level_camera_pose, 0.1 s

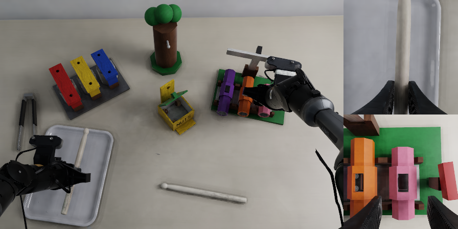R 268 769 395, 10 92 39, 97 0 -24, 47. L -251 793 199, 25 92 31, 97 -22 -13, 14. Camera 856, 0 91 41, 100 0 0
R567692349510592539597500476047 L437698300525592531597478487014

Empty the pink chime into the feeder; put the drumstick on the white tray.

R567692349510592539597500476046 L435703300524592532597479487000
